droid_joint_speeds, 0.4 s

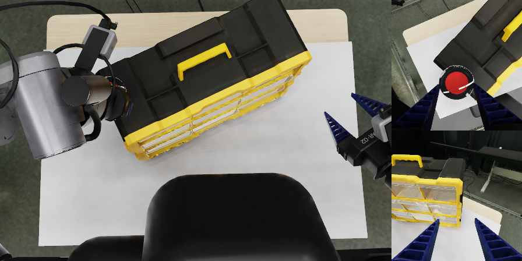R joints 50 -79 -9 -134 -28 -7 -63, 306 -273 315, 77 49 -41, 54 -84 0, 62. L joints -52 57 -24 -136 71 108 36, 328 157 366, 31 -12 -94, -36 -93 0, 59. Camera 121 6 1208, 16 0 -99, -3 -100 0

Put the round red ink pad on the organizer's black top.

[0.00, 0.00, 0.00, 0.00, 0.00, 0.00, 0.00, 0.40, -0.15, 0.07, -0.34, 0.05, -0.06, -0.23, -0.11, 0.62]
